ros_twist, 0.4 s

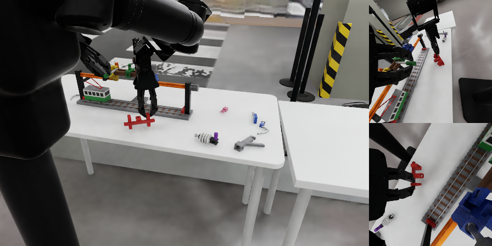R 439 -146 70, 0 0 -100, 50 -87 0, 12. L 483 37 208, 22 -57 -79, 5 82 -57, 15. Camera -420 -484 559, 84 19 -50, 22 -98 1

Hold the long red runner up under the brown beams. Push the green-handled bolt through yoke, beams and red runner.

right_twist: {linear: {x: -0.016, y: -0.001, z: 0.040}, angular: {x: 0.01, y: 0.00, z: -0.01}}
right_gripper: {position: 0.000}
left_twist: {linear: {x: 0.000, y: 0.000, z: 0.000}, angular: {x: 0.00, y: 0.00, z: 0.00}}
left_gripper: {position: 0.000}
